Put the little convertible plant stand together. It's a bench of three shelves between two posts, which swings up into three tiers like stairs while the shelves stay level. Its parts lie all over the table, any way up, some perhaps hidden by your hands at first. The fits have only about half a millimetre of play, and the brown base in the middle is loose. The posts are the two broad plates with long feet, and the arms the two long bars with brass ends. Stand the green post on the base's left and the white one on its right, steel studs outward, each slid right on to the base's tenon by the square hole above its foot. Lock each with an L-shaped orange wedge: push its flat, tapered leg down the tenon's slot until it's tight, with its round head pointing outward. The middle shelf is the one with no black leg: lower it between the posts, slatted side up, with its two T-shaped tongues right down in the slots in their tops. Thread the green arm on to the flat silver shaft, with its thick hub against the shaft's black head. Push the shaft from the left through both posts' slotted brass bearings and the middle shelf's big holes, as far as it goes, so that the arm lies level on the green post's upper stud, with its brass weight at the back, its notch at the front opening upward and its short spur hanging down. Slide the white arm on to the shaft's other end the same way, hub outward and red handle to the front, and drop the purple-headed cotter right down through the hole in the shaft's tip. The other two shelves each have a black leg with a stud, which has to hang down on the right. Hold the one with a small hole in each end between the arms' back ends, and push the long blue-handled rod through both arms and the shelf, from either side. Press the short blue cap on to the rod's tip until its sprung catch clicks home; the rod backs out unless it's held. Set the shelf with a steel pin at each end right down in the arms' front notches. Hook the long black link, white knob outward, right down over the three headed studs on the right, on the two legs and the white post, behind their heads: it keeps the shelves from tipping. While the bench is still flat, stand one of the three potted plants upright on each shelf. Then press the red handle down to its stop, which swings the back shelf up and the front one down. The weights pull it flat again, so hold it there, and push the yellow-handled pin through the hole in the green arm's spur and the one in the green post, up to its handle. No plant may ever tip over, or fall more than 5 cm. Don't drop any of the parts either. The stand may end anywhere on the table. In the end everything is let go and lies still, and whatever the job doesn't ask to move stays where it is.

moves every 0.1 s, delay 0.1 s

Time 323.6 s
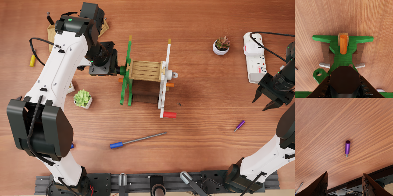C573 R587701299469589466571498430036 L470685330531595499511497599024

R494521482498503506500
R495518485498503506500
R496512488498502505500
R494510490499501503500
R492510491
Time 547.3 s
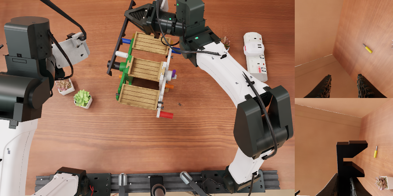C573 R483650356406514533519597513012 L435632323475567569523574436026

R539501479495495505490 L515505488497502480500
R539501478496495505490 L517506485497500479500
R536501477496494505490 L518505484497500478500
R536500477496494505490 L518506483497499478500
R537501477496494505490 L518508481496499478500
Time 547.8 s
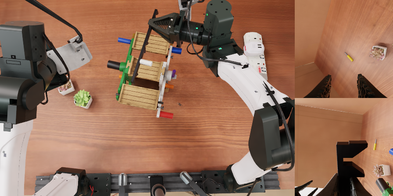C573 R500653351405510531513599509012 L440635318489576564538563432026

R536501477496494505490 L518511481495498479500
R537501477496494505490 L518513481495498478500
R537502476496493505490 L519515481494498478500
R536502476496493505490 L519517480493499479500
R535504476496493505490 L520517480492499478500
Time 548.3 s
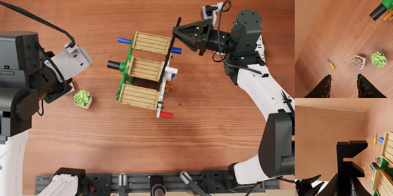C573 R517655346405505530507600506012 L445637312504579561553550432026

R535506475495493505490 L520517480492499478500
R534507476494493505490 L520517480492499478500
R523519481493493504490 L520517480492499478500
R513530485493493504490 L521517479492499478500
R507539490492494504490 L520516479492500478500
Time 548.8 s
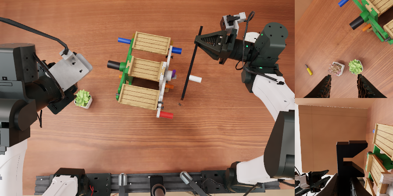C573 R529657340403500526502600508012 L450641306519580557565533431026

R500550494487494503490 L521515478492500477500
R494555495485494503490 L523515477491500476500
R492544496490495502490 L522514480492500478500
R493545498490497502490 L522514480492500478500
R491547498491497502490 L522514480492499477500
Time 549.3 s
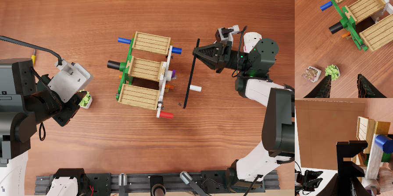C573 R530673339403498523499600503012 L455644299536578552572513431026

R491544498491498502490 L520512482493499479500
R483544501490498502490 L521511482494499478500
R475540503492498501490 L522511481493500476500
R474536505493498501490 L520511482493500478500
R474524507496500501490 L522511481493500476500
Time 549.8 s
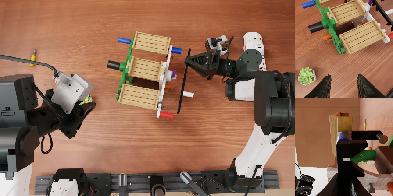C573 R522689338402498519498600498012 L461648291552570549575491434026

R474514510 L525511478493499473500
R481508511 L527513475491499471500
R489506509 L527512474490499469500
R496506508 L528512473489500469500
R497506506 L529512471489501468500
